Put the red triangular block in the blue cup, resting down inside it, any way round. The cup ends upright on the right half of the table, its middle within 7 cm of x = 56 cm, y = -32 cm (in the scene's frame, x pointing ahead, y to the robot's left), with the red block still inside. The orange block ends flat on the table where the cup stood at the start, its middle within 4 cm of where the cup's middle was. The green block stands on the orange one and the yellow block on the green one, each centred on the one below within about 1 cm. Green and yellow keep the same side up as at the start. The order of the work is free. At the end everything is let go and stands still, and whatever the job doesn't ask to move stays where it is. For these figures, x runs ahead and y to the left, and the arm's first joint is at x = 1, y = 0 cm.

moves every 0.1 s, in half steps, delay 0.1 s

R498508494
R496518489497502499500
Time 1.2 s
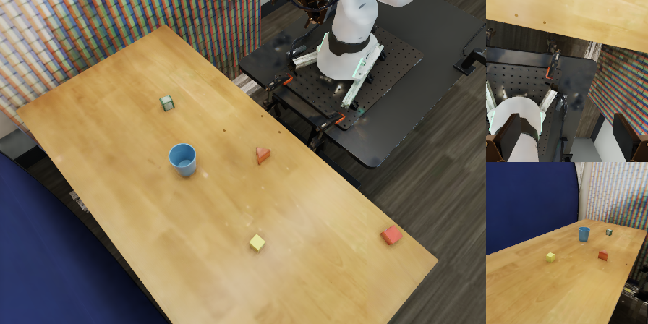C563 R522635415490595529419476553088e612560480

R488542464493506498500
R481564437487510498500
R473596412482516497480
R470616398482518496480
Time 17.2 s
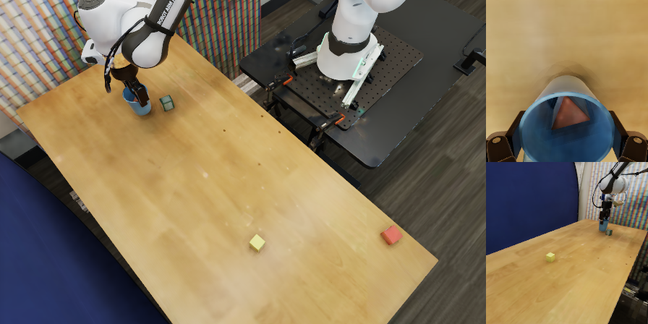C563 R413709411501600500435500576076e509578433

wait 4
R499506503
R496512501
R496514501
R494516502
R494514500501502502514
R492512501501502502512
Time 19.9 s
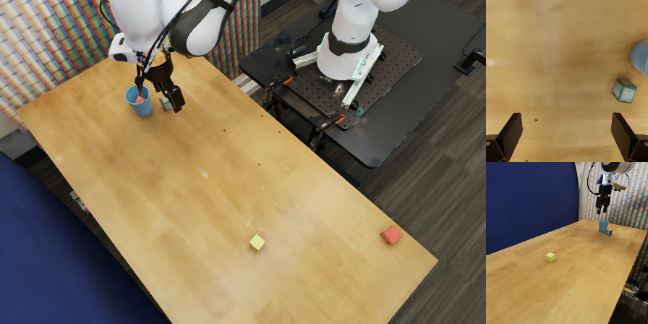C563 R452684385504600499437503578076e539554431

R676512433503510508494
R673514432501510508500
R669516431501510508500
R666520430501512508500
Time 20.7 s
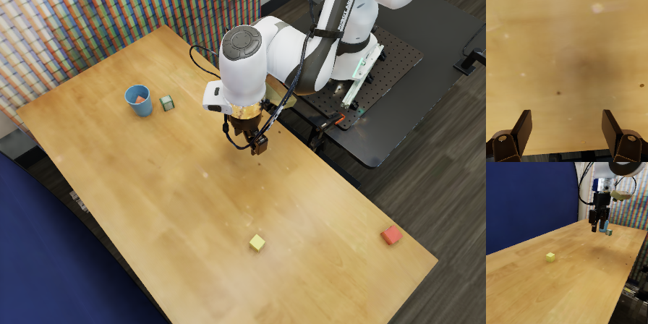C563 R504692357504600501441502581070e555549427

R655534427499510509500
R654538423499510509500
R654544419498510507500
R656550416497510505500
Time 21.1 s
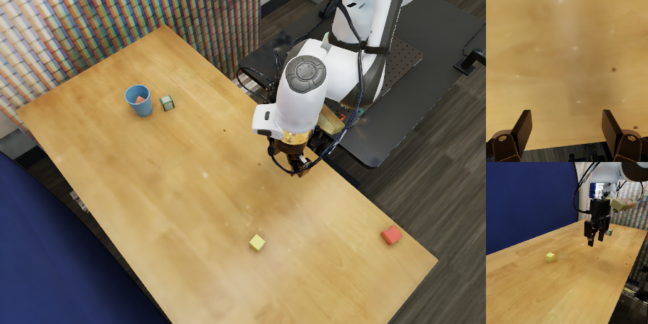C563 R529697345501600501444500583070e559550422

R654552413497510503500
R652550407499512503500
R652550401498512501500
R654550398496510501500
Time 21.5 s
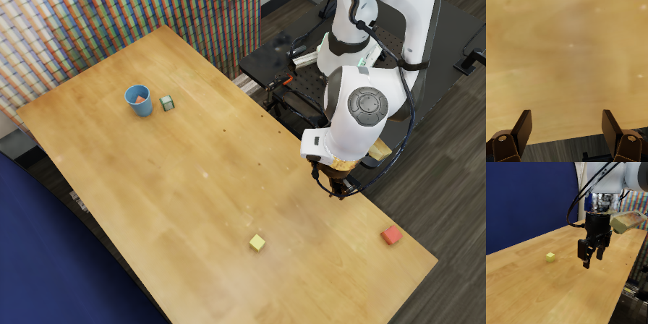C563 R554702333501600501446499584070e560553412

R654550398498510501500
R654548398499510503500
R650548399499510503500
R629544413501510504500
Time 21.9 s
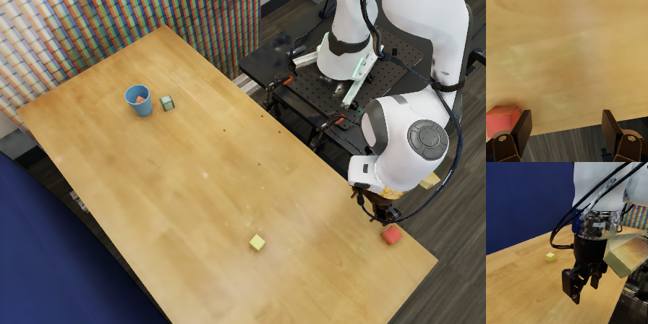C563 R580707318502600499449502586070e564560400

R607542424502510506500
R564536447502508506500
R528532465502506506500
R502526480500504506500
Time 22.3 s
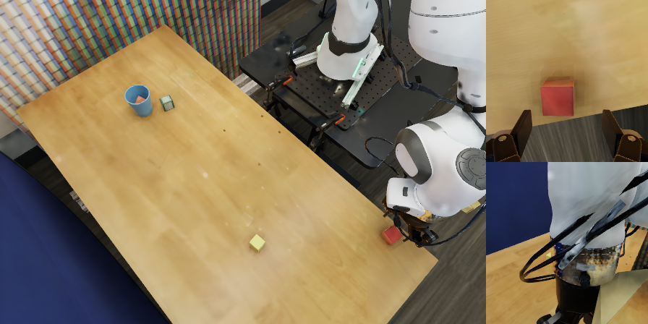C563 R595711310503600500450502587070e568566392

R489520491501504508500
R488514496501504508500
R491510499501504508500
R494506500500504506500
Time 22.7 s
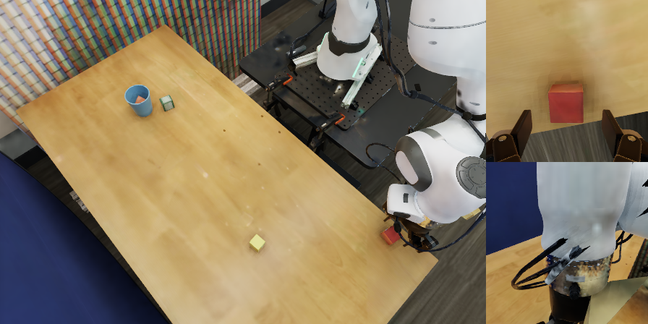C563 R595713308503600500451502587070e568568390

R494506502500502506500
R495506504500502506500
R497506503500502506500
R499504503
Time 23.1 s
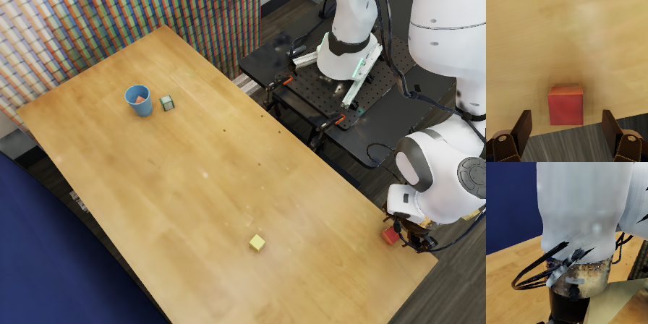C563 R595714308501600500452501588070e569568390

hold
hold
hold
hold
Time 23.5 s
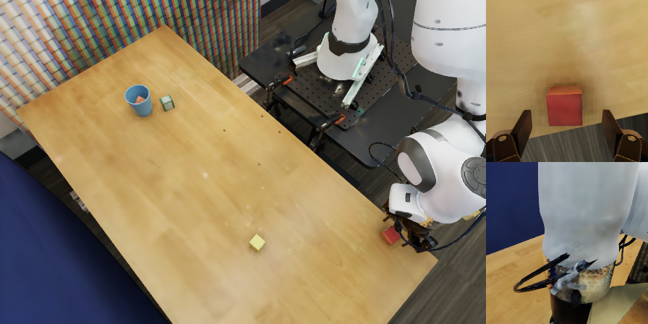C563 R595714308500600500452500588070e569569389

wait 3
R501520497
R503540495
R502548493
R503550491
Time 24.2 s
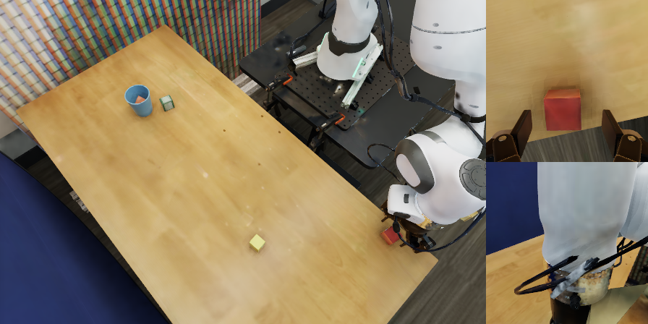C563 R594717309499600501452498588070e569570388

R507534489
R506520487
R506508487
R506502487
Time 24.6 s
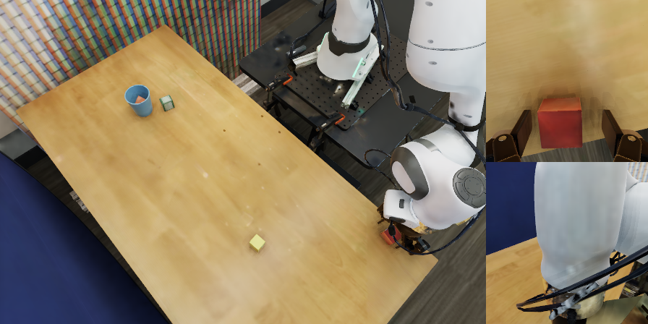C563 R594722309499600502452497588070e570573385

R505500490495500497460
R506498492495500497460
R504500494497500497460
R503500497497500499460
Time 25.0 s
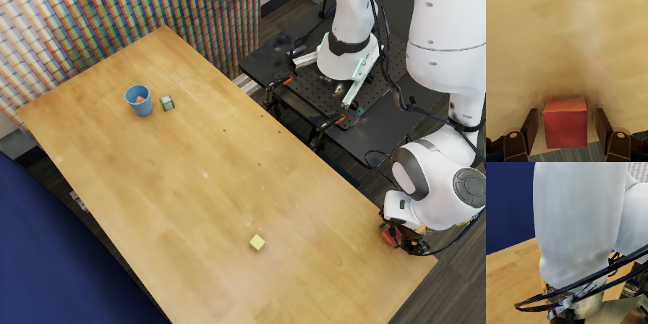C563 R594721308499600501452499588049e570573385

R502500499497500499460
R502500499497500499460
R493492504499500498462
R484482509500500500462
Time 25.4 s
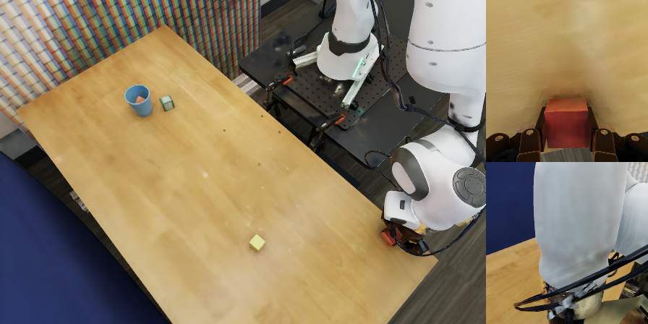C563 R594721307500600500452500588038e569573385

R441466526500500500462
R400450542
R354448561
R329454574
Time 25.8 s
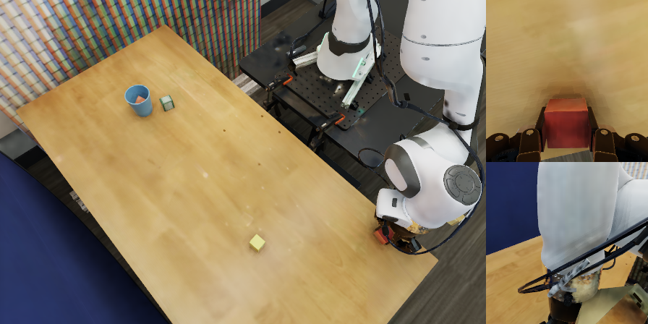C563 R584719309499600500453499588038e565570388

R322464585
R326474590
R329480589
R335482587
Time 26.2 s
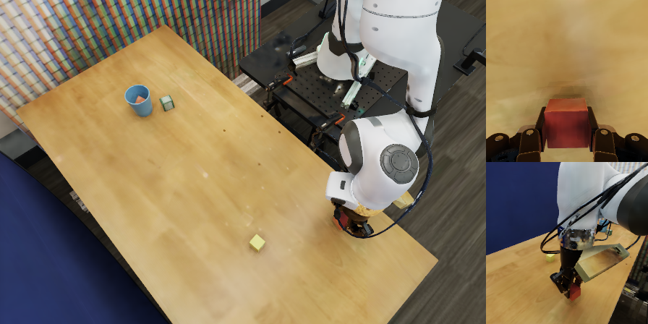C563 R555716319498600500454499589038e556565396

R336482582
R337482580
R336482578
R336482578
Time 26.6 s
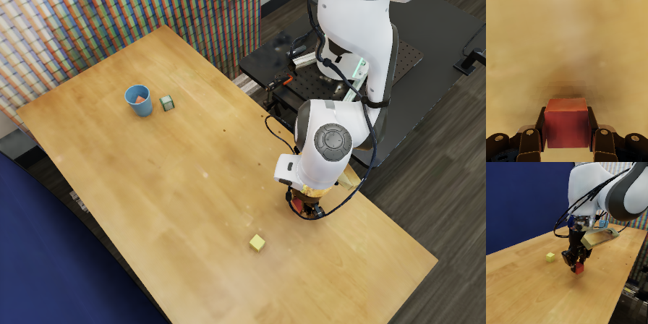C563 R527716330498600501454499589038e546564402

R338484575
R337484573
R337484567499496496490
R336488563499496496490
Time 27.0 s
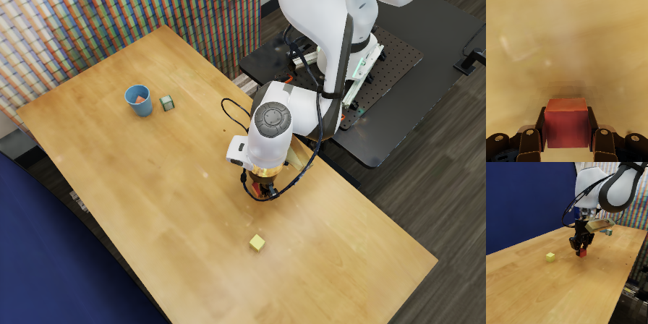C563 R500715341498600500454499589038e538564409

R335492561501496496490
R335500561502494493490
R336504559502494493490
R337506556501496491490
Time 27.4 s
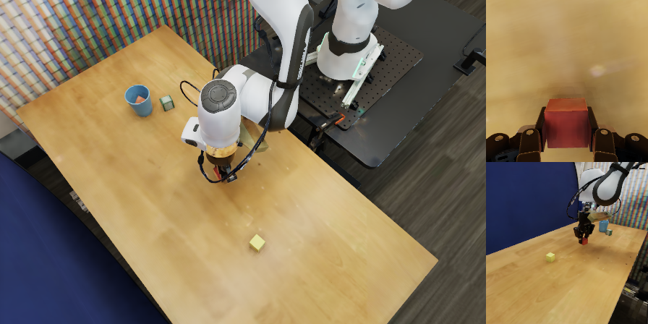C563 R474713352496600500454499589038e529566414

R365506545501496491490
R391508532501496491490
R437518515499494492490
R473528501499494492490
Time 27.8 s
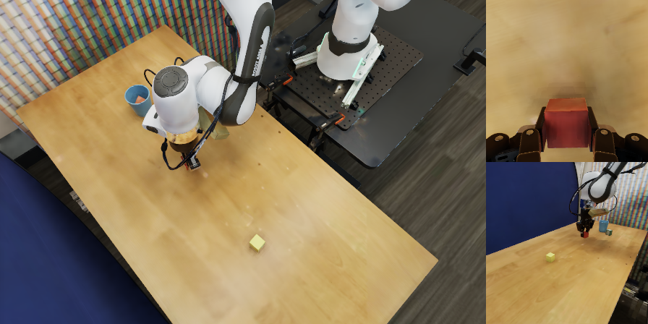C563 R454714359496600500454498589038e522571417

R496532495499496492490
R503530495499496492490
R503518495500496494490
R501508496498496494490
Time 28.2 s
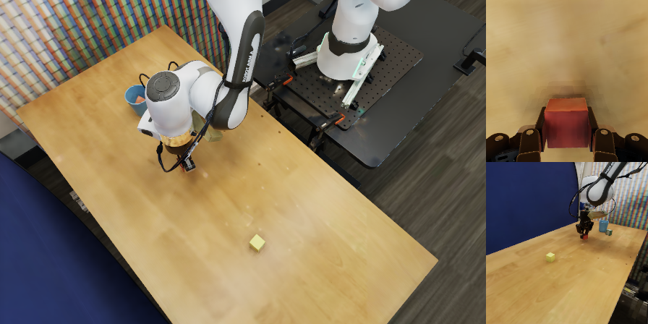C563 R453719359498600501454499589038e519574416

R501502496499496496490
R501498496499496496490
R501498496499496496490
R501498496499496496490
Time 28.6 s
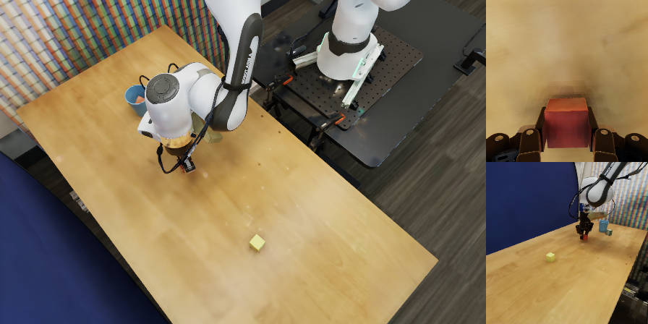C563 R453719359498600500454499589038e518575416

R503498497
R504498499
R504500501
R504500501
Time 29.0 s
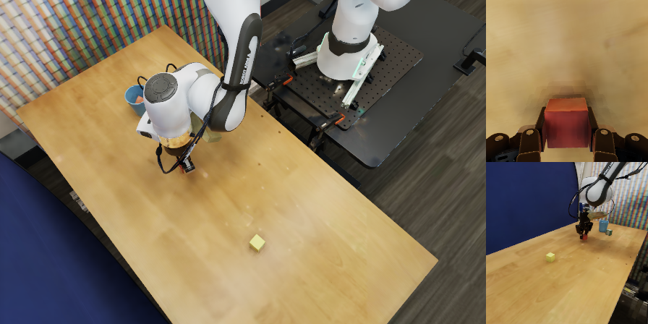C563 R453719359499600500452500588038e518575416

hold
hold
hold
hold
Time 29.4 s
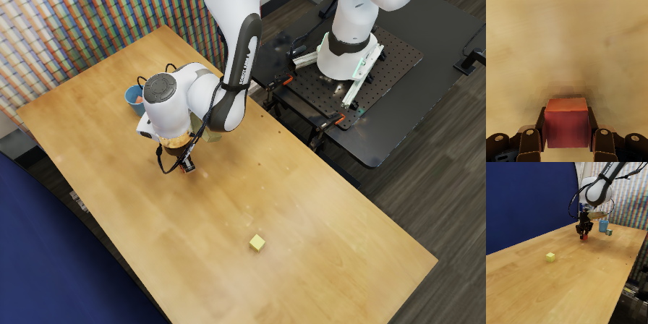C563 R453719359500600500452500588038e518575416

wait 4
R497506499
R494512496
R494514496
R494516496
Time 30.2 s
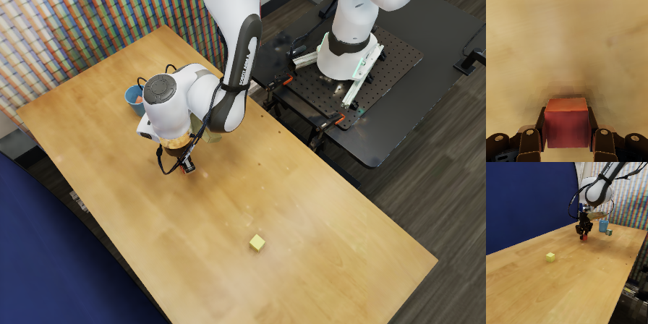C563 R453720358500600500452500588038e518575416

R495514497500500500530
R495510497500500500530
R497506497501500502530
R497504499501500502523
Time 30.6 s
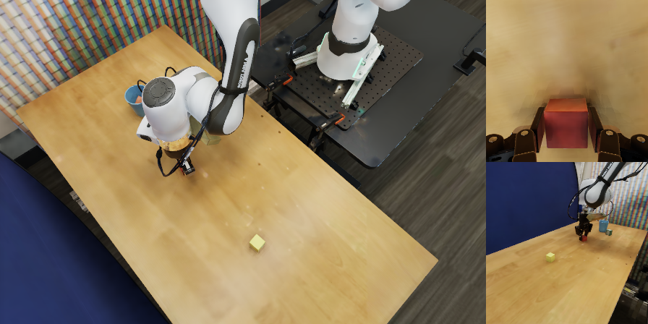C563 R453722358501600500452500588049e517577415

R497502499501500502514
R497502499501500502506
R497492499
R497482499
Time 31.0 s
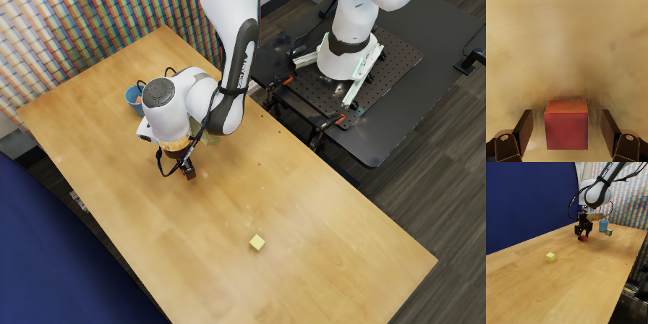C563 R453722358501600500452500588068e517577415

R498460501
R501440504
R496422533
R491412560
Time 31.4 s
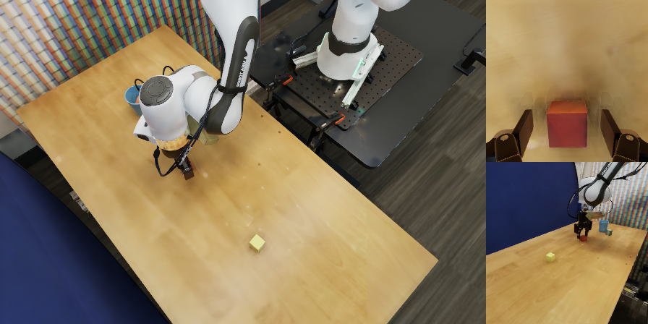C563 R451718357500600500452500588068e518576416

R476424611500498500492
R469442654499498498492
R464464683499498498493
R463478694
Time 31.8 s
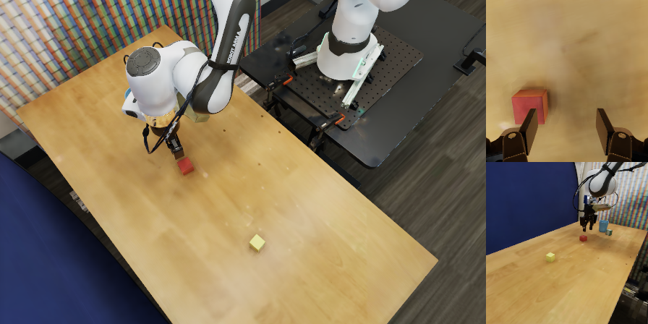C563 R443709374500600500452500588060e519569424

R465486691500496500500
R464490683
R468496658
R472502636
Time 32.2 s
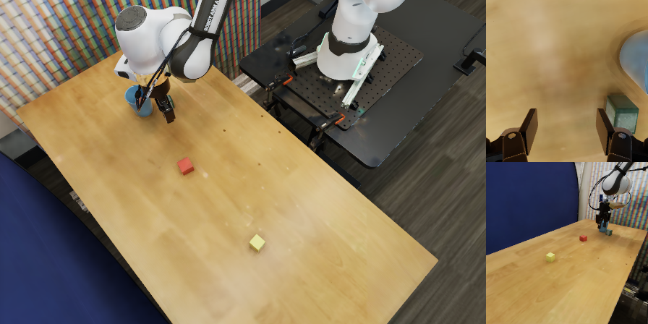C563 R436709400501600501452500588060e518567434

R485508587
R493512549
R499514517
R501516504
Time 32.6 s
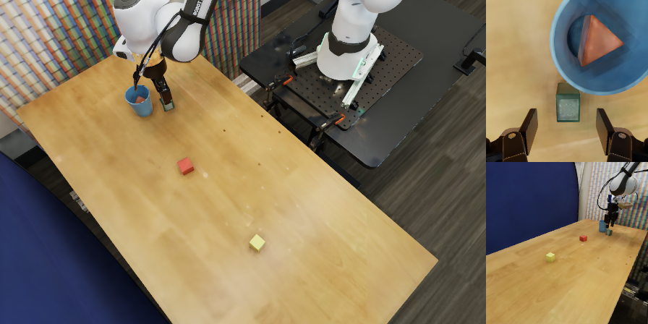C563 R433710414502600501451500587060e517567439

R501512502
R501508502
R499504503
hold
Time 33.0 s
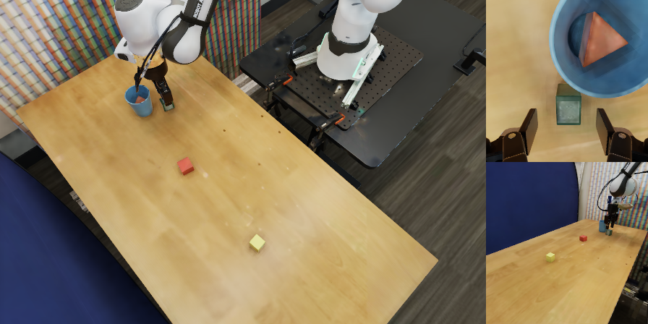C563 R433711414502600501451500587060e516568439

R501500504
R502500506
R502498506
R501496504
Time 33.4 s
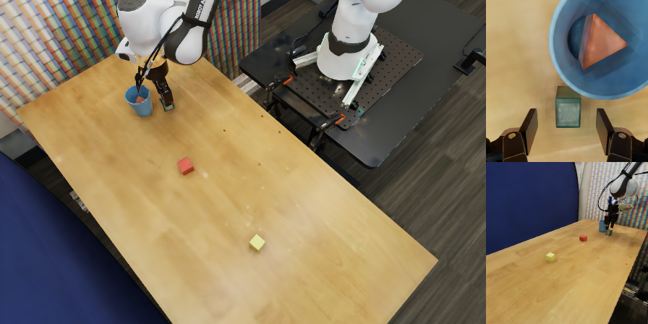C563 R433712415500600500451500587060e516568439

R503494501
R502494499
R502494499
R502494499
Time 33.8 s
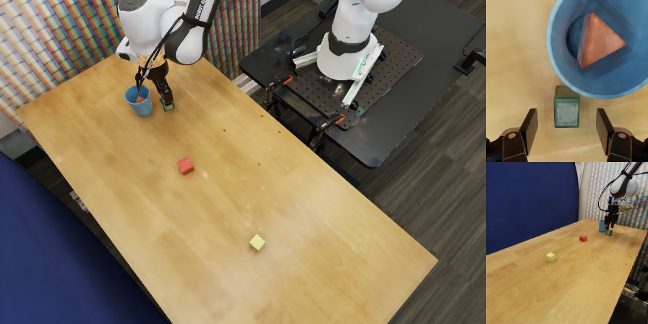C563 R433712415500600500451500587060e516568439

R503496501
R503498501
hold
hold
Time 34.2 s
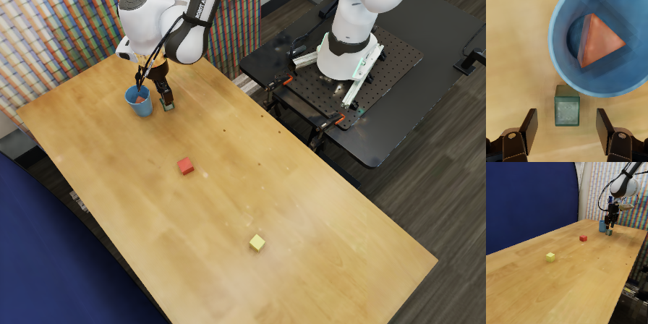C563 R433711415499600500451500587060e517568439

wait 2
R500516500
R500532500
R497542499
R493550498
R491548497
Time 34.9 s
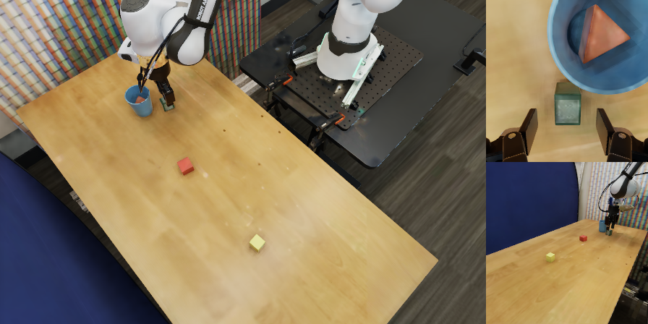C563 R435714415500600500451500587060e516568439

R488544496
R486532496
R484524495
R482518496
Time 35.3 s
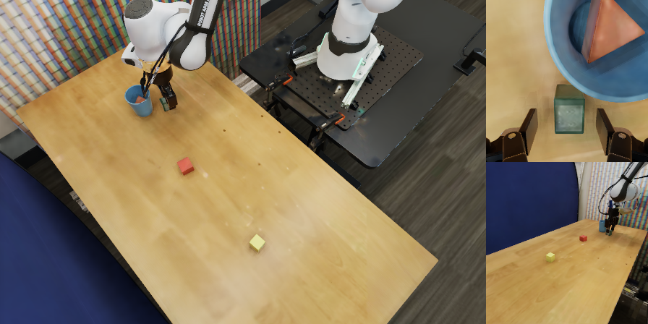C563 R435718415501600500451500587060e514570438

R482516496
R482514496
R482516496
R484512497500498500460
